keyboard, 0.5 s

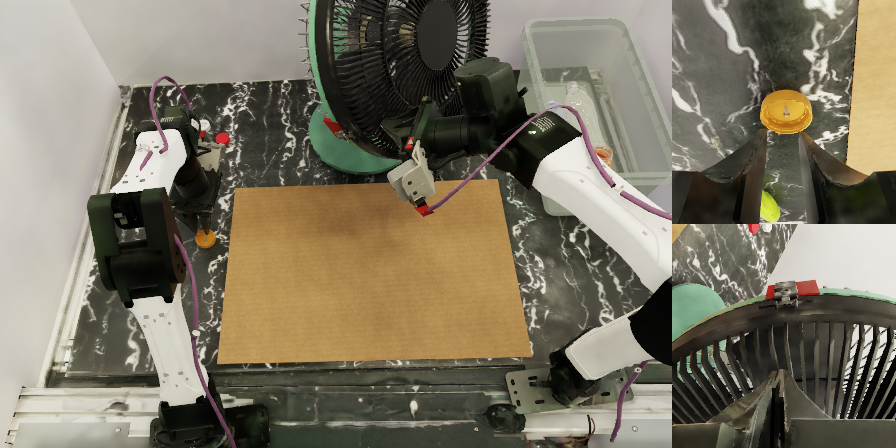R 48 640 539, -85 45 27, -41 -89 20, 0. L -313 896 526, -1 100 7, 99 2 -15, 21. Camera 942, -4 86 50, 100 5 0

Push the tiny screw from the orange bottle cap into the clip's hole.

L> a1 f13 s3 k2 q2 x12
